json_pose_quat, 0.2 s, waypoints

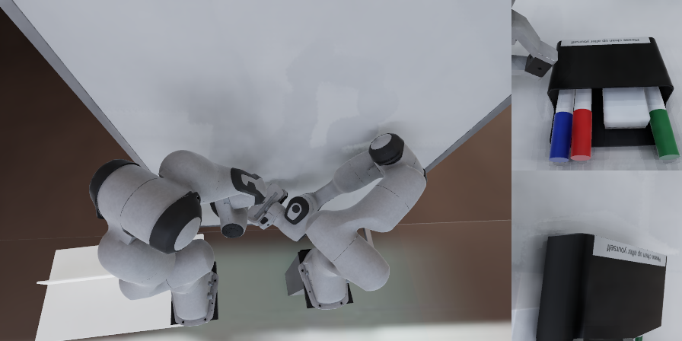R 325 -11 180, 75 66 -10, -66 74 -14, 0. L 318 44 282, 78 -9 -62, 9 100 -2, 29. Camera -128 4 1289, 46 -3 -89, -11 -99 -2
{"right": {"position": [0.325, -0.011, 0.180], "rotation": [0.643, -0.309, 0.674, 0.191], "gripper": 0.000}, "left": {"position": [0.318, 0.044, 0.282], "rotation": [0.436, 0.037, 0.898, -0.030], "gripper": 0.029}}

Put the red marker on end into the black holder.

{"right": {"position": [0.311, -0.023, 0.191], "rotation": [0.647, -0.307, 0.669, 0.199]}, "left": {"position": [0.312, 0.048, 0.285], "rotation": [0.435, 0.022, 0.900, -0.029]}}
